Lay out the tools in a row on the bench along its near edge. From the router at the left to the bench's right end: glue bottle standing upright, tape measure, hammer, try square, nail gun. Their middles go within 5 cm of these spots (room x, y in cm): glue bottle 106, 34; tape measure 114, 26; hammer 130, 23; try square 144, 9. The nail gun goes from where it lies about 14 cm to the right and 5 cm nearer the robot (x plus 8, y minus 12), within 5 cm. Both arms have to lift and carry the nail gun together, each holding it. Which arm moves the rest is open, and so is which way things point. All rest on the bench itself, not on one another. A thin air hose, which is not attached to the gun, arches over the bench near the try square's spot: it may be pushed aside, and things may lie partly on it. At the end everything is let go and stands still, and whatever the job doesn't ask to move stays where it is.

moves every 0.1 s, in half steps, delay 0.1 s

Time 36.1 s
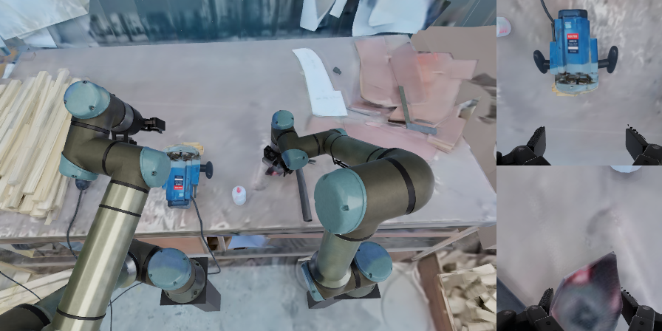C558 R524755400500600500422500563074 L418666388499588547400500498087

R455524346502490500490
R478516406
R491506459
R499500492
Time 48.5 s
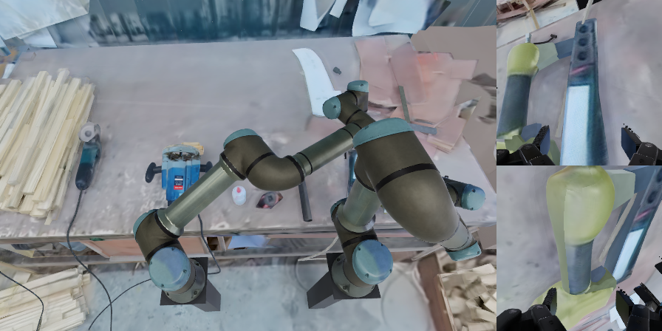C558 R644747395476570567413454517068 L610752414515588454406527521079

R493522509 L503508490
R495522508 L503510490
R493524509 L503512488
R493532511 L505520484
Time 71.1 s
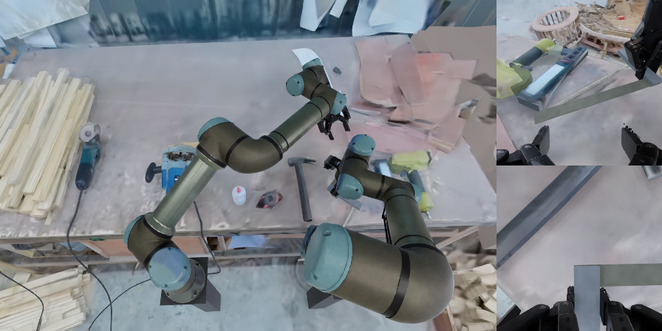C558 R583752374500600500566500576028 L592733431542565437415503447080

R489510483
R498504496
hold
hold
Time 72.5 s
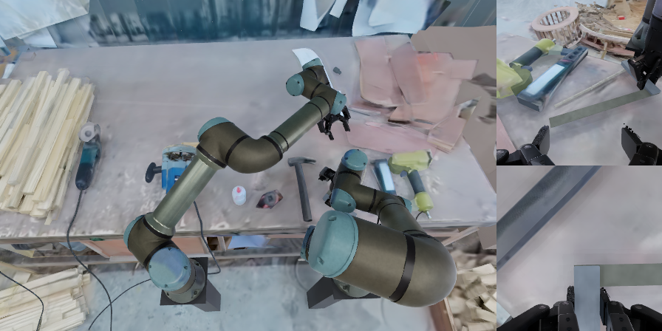C558 R581764371500600500566500575028 L592733431542565437415503447080

R498514500
R498508500500502500520
R498504498500502500520
R498502498500500500520
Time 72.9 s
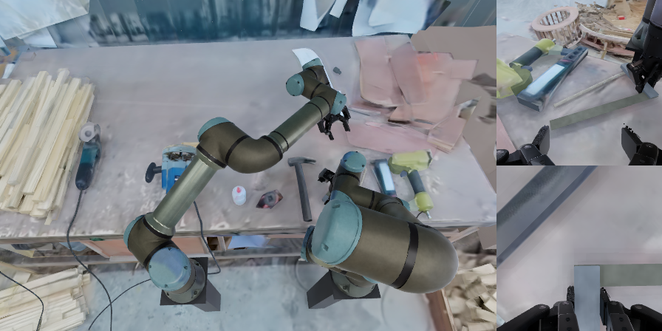C558 R581767371500600501567499574030 L592733431542565437415503447080

R500500498498500500515
hold
hold
hold
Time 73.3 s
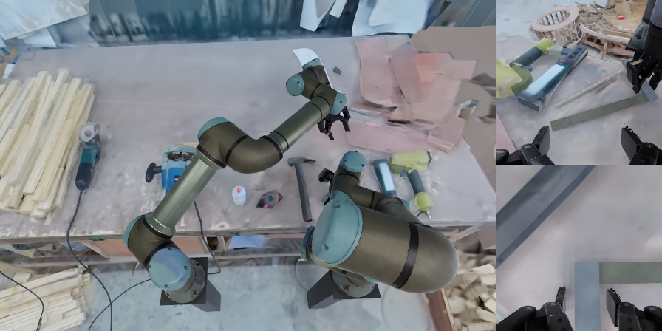C558 R581767370500600500567500574048 L592733431542565437415503447080

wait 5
R500480500
R500460500
R500430502502500500540
R500416502502500500540
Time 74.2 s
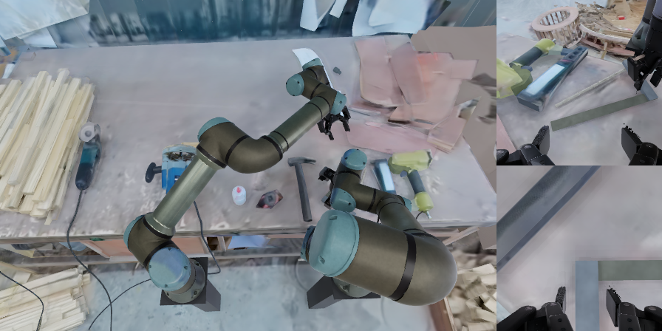C558 R581762370500600499567500574048 L592733431542565437415503447080

R500404502502500500539
R500404500500500500527
R500404500500500500515
R502404500
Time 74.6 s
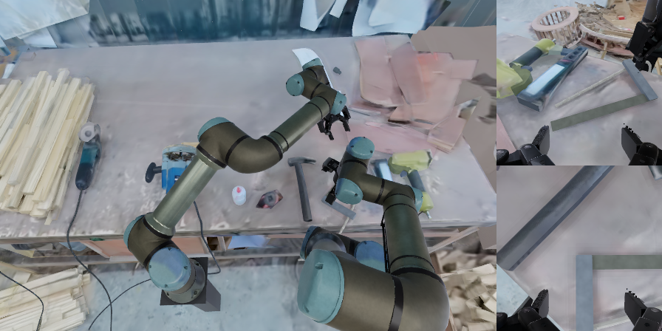C558 R581746370500600500567500574085 L592733431542565437415503447080

R502404500
R500404500
R500440500
R500474500
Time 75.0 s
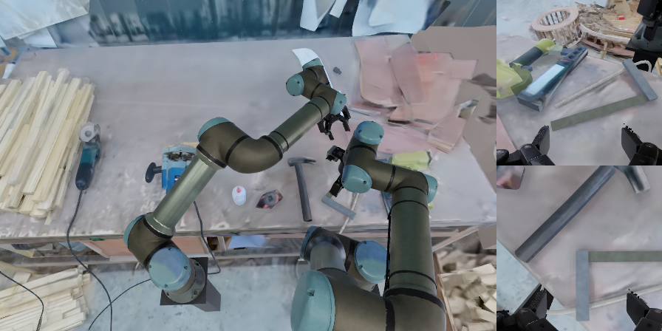C558 R581728371500600500567500574087 L592733431542565437415503447080

hold
hold
hold
hold
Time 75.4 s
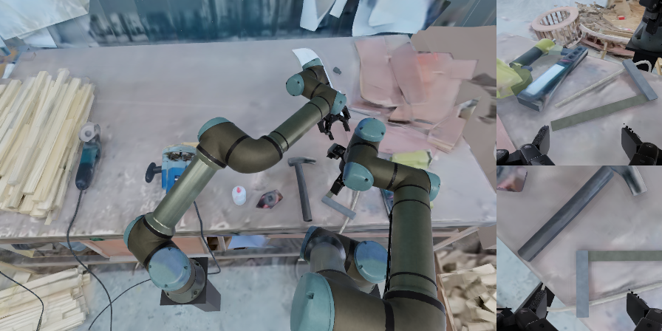C558 R581727371500600500567500574087 L592733431542565437415503447080

hold
hold
hold
hold
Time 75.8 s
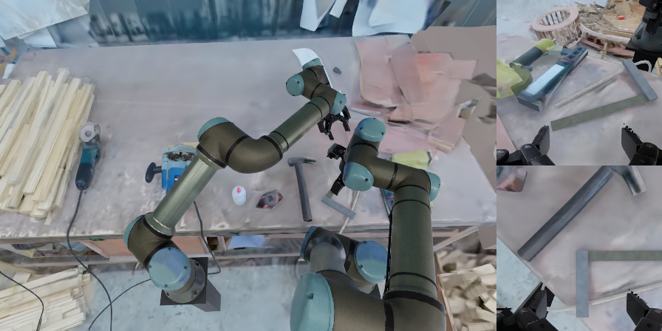C558 R581727371500600500567500574087 L592733431542565437415503447080

hold
hold
hold
hold
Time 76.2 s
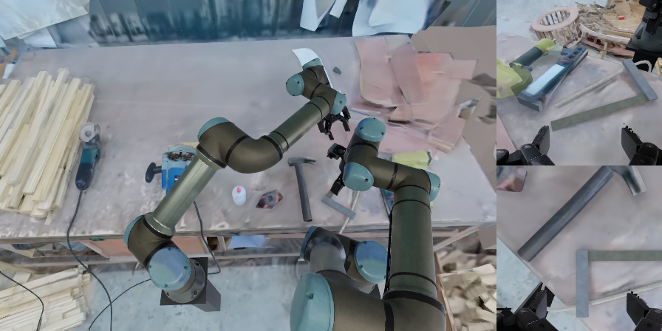C558 R581727371500600500567500574087 L592733431542565437415503447080

done
